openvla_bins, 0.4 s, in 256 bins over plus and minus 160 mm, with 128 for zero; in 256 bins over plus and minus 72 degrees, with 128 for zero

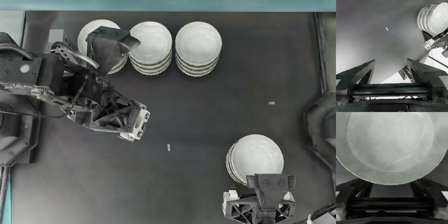R 203 178 738, 1 -38 92, 100 0 -1, 63. L -78 23 550, 35 32 88, 86 26 -43, 63. Camera 799, -1 -26 -96

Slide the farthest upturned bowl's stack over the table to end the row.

128 105 134 128 128 128 255 128 128 128 128 128 128 255
